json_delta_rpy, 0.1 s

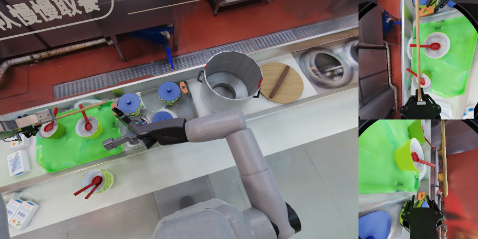R 569 195 86, 78 48 -40, 45 3 89, 40. L 584 504 168, 43 3 -90, -90 -4 -43, 10. Camera 187 4 845, 32 -11 -94, -31 -95 0

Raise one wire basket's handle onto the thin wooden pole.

{"right": {"position": {"x": 0.5, "y": -0.4, "z": 4.0}, "rotation": {"roll": 3.2, "pitch": 1.0, "yaw": -2.0}, "grip": 0.57}, "left": {"position": {"x": 0.6, "y": -0.1, "z": 0.6}, "rotation": {"roll": 0.0, "pitch": -0.2, "yaw": -0.1}, "grip": 0.00}}
